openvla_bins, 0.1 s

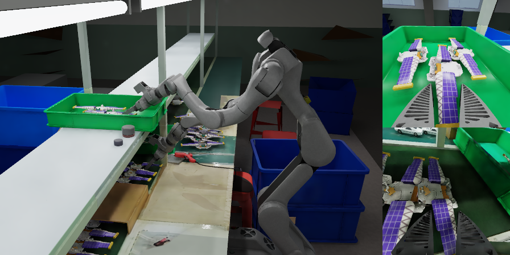R -251 223 2282, -54 61 58, 36 -46 82, 58. L -357 -69 2009, -79 43 43, 29 -36 89, 65. Camera 1013, 0 -94 -34

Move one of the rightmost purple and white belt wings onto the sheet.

128 128 128 128 128 128 137 128 128 128 128 128 128 143
